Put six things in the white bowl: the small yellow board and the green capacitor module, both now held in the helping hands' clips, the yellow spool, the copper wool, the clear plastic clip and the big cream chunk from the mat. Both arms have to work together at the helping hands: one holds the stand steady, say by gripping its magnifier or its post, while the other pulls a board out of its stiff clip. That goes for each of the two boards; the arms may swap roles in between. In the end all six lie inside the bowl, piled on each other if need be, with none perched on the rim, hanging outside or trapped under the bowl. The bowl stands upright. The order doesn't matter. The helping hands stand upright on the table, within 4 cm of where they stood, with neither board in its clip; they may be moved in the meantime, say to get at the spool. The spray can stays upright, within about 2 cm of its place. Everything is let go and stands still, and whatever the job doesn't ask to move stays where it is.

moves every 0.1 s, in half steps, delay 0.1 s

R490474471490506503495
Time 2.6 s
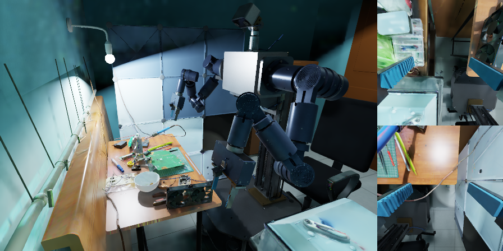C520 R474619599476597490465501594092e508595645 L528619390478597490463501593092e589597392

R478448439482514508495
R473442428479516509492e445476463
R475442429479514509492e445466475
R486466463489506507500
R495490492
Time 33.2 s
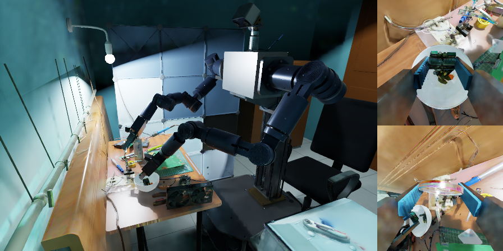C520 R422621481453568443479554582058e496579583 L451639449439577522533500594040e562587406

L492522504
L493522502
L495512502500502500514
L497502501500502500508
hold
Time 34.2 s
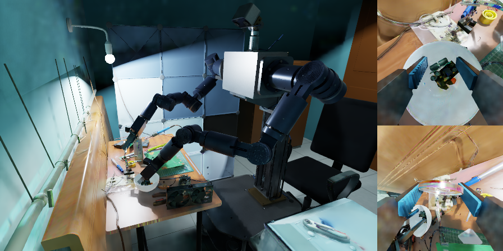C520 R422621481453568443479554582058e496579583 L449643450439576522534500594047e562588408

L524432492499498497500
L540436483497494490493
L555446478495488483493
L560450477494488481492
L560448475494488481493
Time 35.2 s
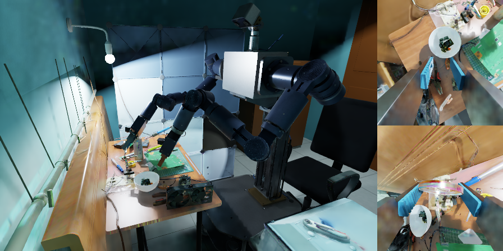C520 R422621481453568443479554582058e496579583 L473617442457590509519499598029e557581403

Le500506511
hold
hold
hold
L501534509499498497500e505510508
L504612529499494491500e515530523
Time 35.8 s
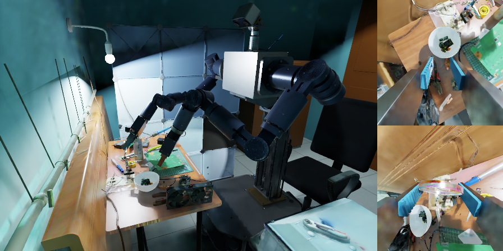C520 R422621481453568443479554582058e496579583 L473620442458590508518500598029e558583405

L514666543498494489500e524542532
L520636537496496492500e523534525
L511556517e510514512
L501508503
hold
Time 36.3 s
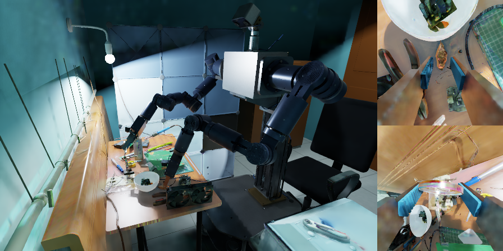C520 R422621481453568443479554582058e496579583 L476647449464593505514500599029e562589409

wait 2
L494508500500510500500
L489516502500520500500
L489516502500516500500
L491516501500512500500e506512519
L493516502500508500500e507518526
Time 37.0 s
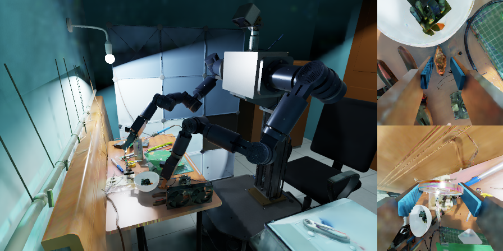C520 R422621481453568443479554582058e496579583 L472649449463592510527501596029e561588409

L496516505
L495510502
L497508501
L498504499500500500480
L500500500500500500480e505506510
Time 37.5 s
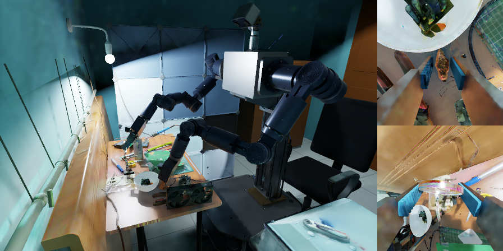C520 R422621481453568443479554582058e496579583 L472652450464593510528500596013e562590412

Le505506510
hold
hold
L515488512500500500505
L530476524
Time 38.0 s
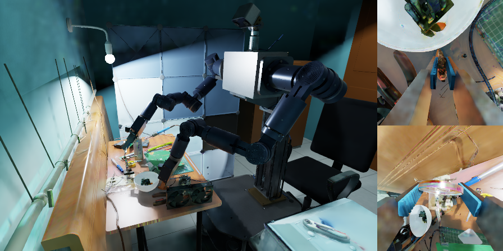C520 R422621481453568443479554582058e496579583 L473651451464593510528500596014e563591414

L533470525500498500500
L533464525
L518434515500486500500e497506537
L505406504500472500500e479494550
L501444503502484501500
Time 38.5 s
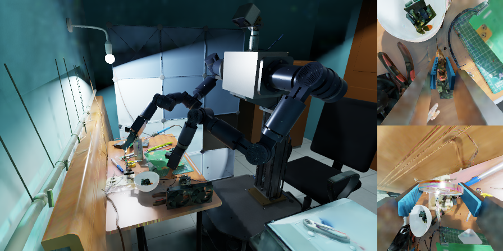C520 R422621481453568443479554582058e496579583 L480636456464593506517500599014e564593418

L498488499
hold
hold
hold
L491500497498498499500e491492501
L467502490498494499500e475476497
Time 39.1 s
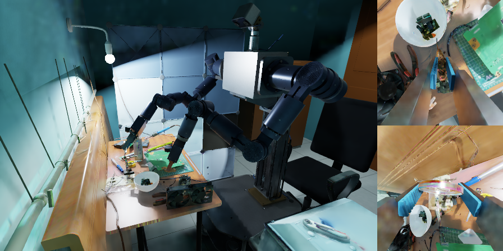C520 R422621481453568443479554582058e496579583 L479634455463593505515500599013e560589419

L439500482500490500500e459456491
L422496469500486500500e449440488
L421490460500482500500e449434488
L433486462502484501500e459442491
L457488473501490503500e476462495
